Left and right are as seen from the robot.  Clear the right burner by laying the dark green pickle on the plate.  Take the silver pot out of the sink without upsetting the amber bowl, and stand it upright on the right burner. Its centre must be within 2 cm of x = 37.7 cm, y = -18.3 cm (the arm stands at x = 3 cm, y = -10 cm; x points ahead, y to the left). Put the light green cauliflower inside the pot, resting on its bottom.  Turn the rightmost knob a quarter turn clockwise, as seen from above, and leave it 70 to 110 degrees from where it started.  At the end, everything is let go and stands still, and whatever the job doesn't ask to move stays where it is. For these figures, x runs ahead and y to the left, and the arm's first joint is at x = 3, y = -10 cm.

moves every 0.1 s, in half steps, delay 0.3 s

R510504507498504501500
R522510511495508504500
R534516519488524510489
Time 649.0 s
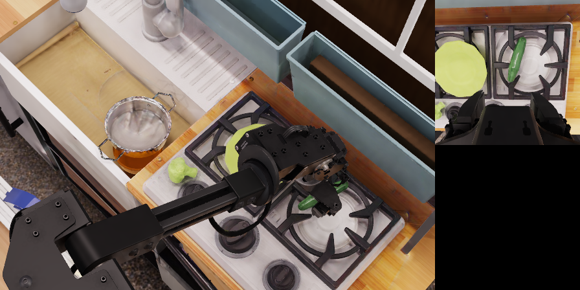C565 R530688324506599514430494571056

R542526526479538514489
R530542517479528514487
R513554509484518511492
R503548497490510507500
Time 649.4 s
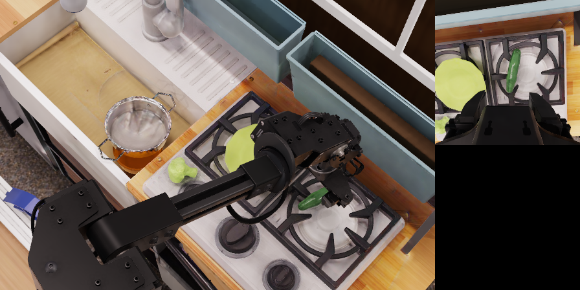C565 R535688328506599511441495580049

R500540494493502506500
R500522494
R500512494
R500508494
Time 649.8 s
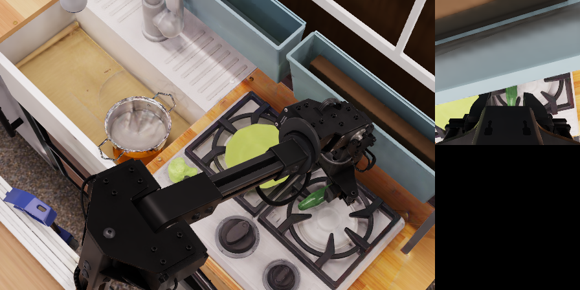C565 R538695330501600503451498587039

R500508494
R500508494
R503506495
R503506495
R501506496
R500506494
R498506494
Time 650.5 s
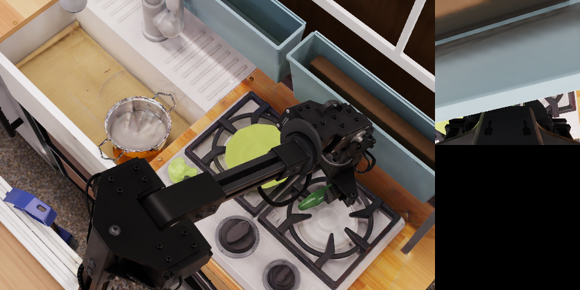C565 R538697330500600502451498587039

R500506494
R500506494
R501504496
R501504496
R500504494
R510504499499506498500
R519504503501512498500
R521506502501514498500
R521506500501514498500
R515504500501508498500
R508504498
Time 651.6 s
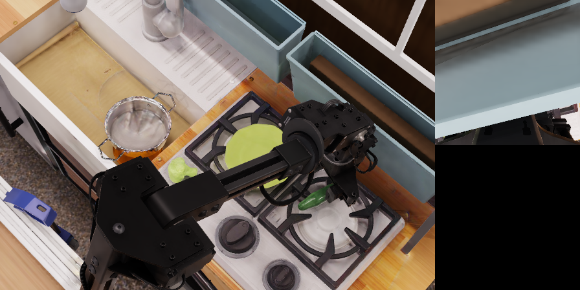C565 R539697331502600503456498590039

R505502496
R505502495
R503504495
R503504497
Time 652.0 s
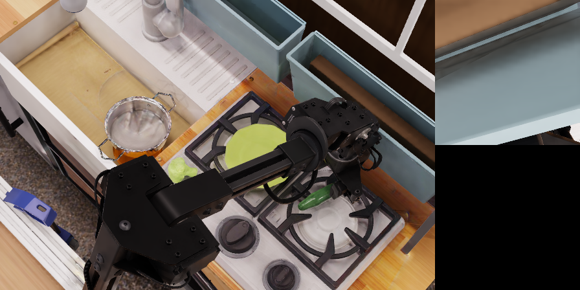C565 R540697332503600504458497591039

R505502495
R503502495
R503504497
R503504495
R503502495
R503504495
R503504495
R503516497
R503528497
R503540495
R502546493
R500542492497502505500
R498534492497502505500
R498520492497502503462
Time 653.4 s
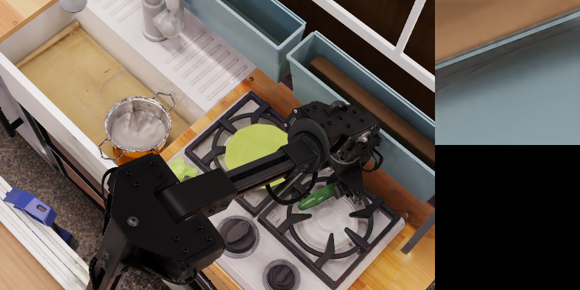C565 R542701333505600506458497591039

R498512492497502503462
R498508494499502502476
R498508492497502503484
R500506492499502502484
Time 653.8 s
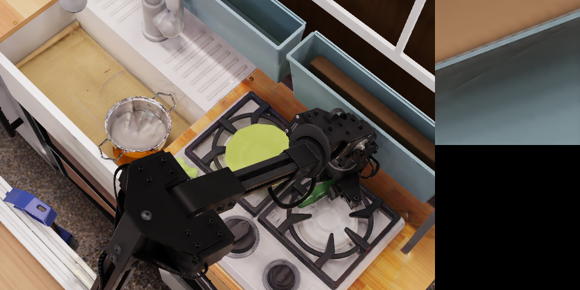C565 R542705333504600505458497591021

R500506492499502502484
R500506492
R498506492
R498508492
R498508492
R498508492
R498508492
R498508492
R498508492
R498508492
R500506494
R500506494
R498508492
R498506492
R498490492
R500474494
R489458499497500505490
R478446504496500507490
R461452523496502507490
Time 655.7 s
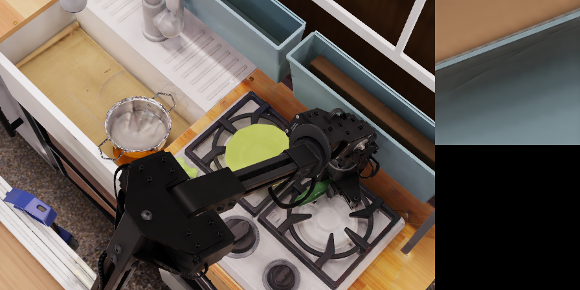C565 R541705333503600504458498591017

R442472537496502509490
R418490550493498512490
R409494552494498514490
R421502543495496512490
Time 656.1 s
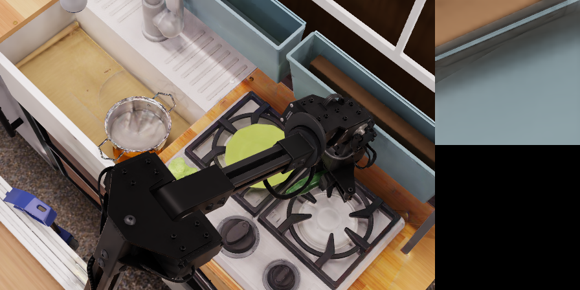C565 R535698336498600501460499592017

R440508529496496509490
R468516511496500507490
R489524497
R496520493
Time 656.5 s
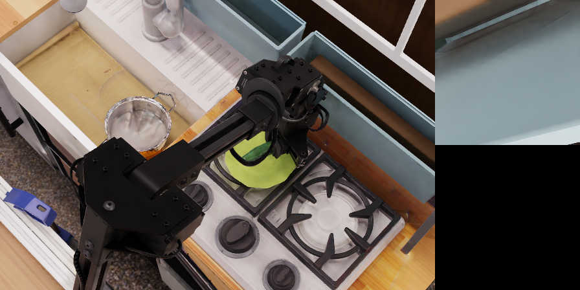C565 R523698345493600499459498591017

R498508494
R498506494
R499506496
R499506496
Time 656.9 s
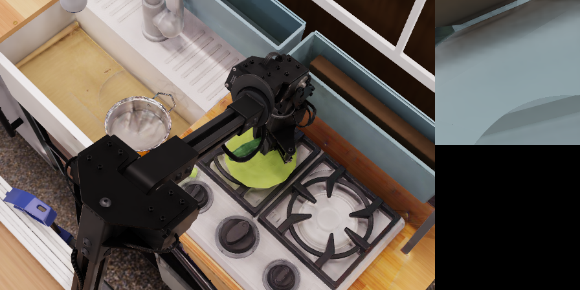C565 R520699346492600499458498591017

R501506496
R501506496
R499506496
R499506496
R499504496
R499504496
R499504496
R498506494
R498506494
R498506494
R499518496
R499530496
R498532494
R498530492
R498518494499500502514
R498510494499500502514
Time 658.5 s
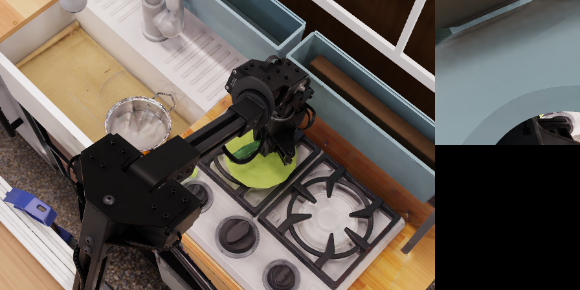C565 R520701346492600499459498591017

R499508496499502502511
R498506494
R498506494
R499506496
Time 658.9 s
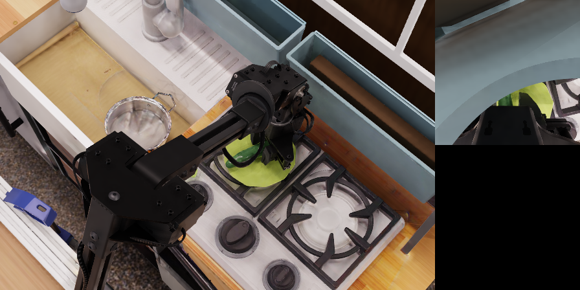C565 R520704346492600499459498591029

R499506496
R498506494
R498506494
R498506494
R498506494
R498506494
R499504496
R499504498
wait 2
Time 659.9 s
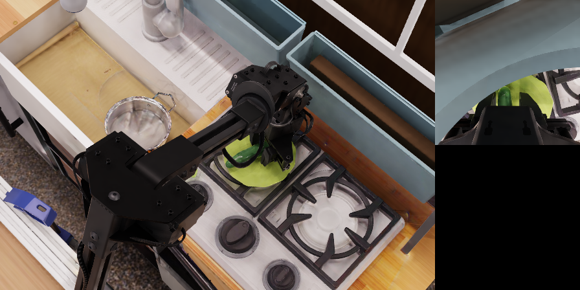C565 R520704345492600498459498591030

hold
hold
hold
hold
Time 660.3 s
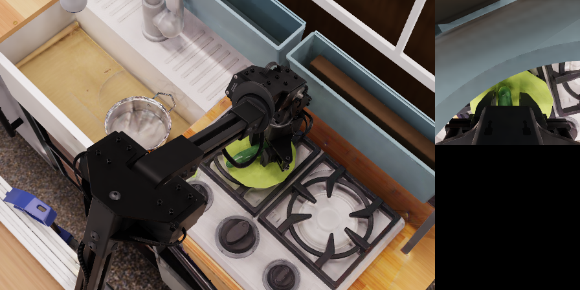C565 R520704345491600498459498591030

hold
R500484500
R500468500
R491450505500498500500
R484438509499496498500
R463446525501492496500
R437466536499488496500
R408482549495478495500
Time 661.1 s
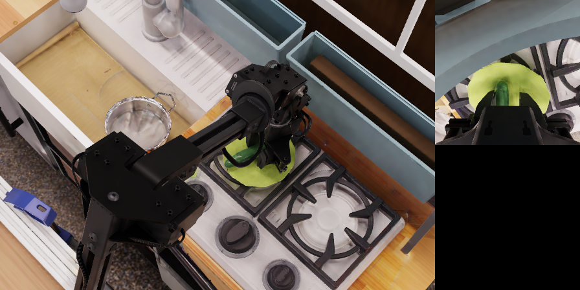C565 R518700344489599496459499591030

R392488553492474494500
R381490556490470494500
R381490556490468494500
R383494558490466494500
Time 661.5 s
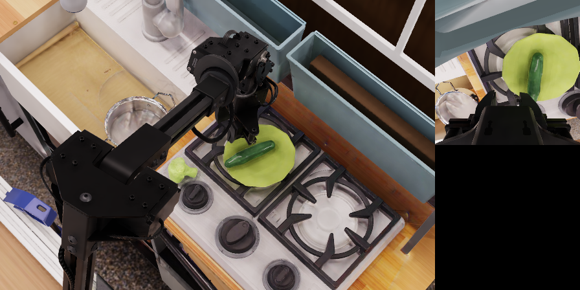C565 R503697353491599493451502587030

R383496558490466494500
R395504548492472494500
R405508545494476493500
R430528532493482496500
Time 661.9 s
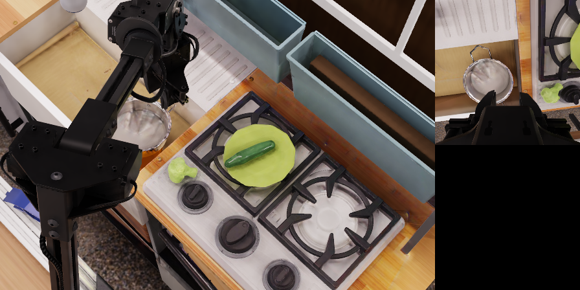C565 R480695364496599487434508575030

R450548522493484496500
R477560513495490495500
R494564508497492497500
R502548506
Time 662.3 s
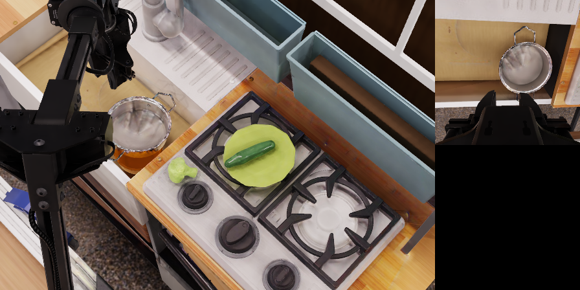C565 R466699370500599483426511566030

R502536501
R502516501
R504504499
hold
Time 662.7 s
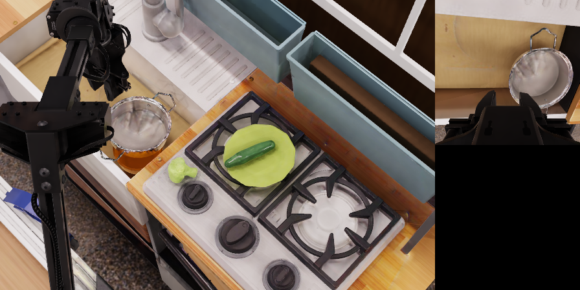C565 R464710372501598481424513564030

hold
hold
R506514498
R509532493
R509546489
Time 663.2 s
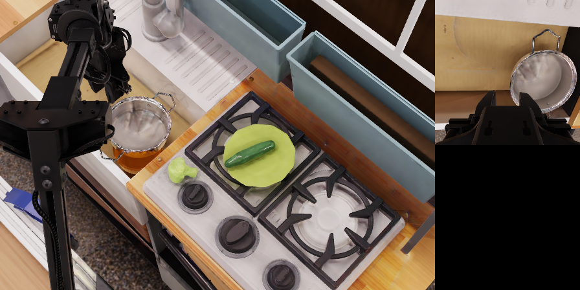C565 R464711372501598481424514563030

R509554487
R507544490
R504532491
R503514497499498498471
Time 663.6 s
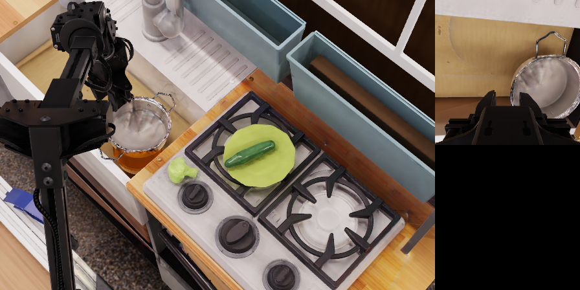C565 R465719371502598482424513563030

R505506496499498498471
R502500499499498498484
R499502498500504500495
R499502498500502500495
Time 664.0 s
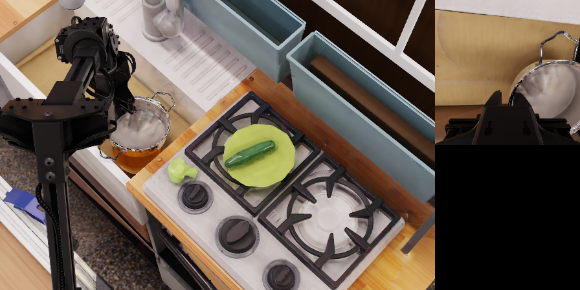C565 R466722370504598482422515560006

R501502498498502501495
hold
hold
hold
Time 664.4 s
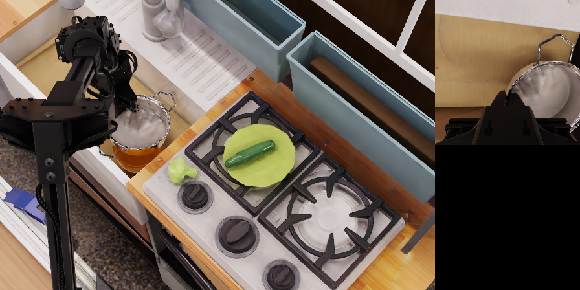C565 R466722371505598482422514561006

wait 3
R499486498
R498470499
R498436501
R500412500
R502382506
R502366506506498500496
R515378500510494499496
R530398489512490499496
